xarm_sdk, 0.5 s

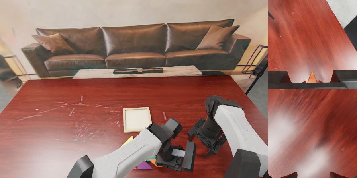R 357 -298 87, 3 -6 -100, -76 -65 2, 71. L 312 -160 53, -11 -47 -88, -92 39 -9, 24. Camera 72 -33 702, 73 1 -68, 1 -100 -1
right.set_servo_cartesian([357.0, -298.1, 87.0, 179.0, -4.0, -49.6])
right.set_gripper_position(820)
left.set_servo_cartesian([311.6, -159.7, 52.6, -174.3, -28.2, -115.7])
left.set_gripper_position(275)

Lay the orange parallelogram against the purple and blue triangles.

right.set_servo_cartesian([357.0, -298.4, 87.1, 179.0, -4.1, -49.7])
right.set_gripper_position(815)
left.set_servo_cartesian([312.9, -160.1, 44.8, -175.3, -27.8, -115.2])
left.set_gripper_position(149)
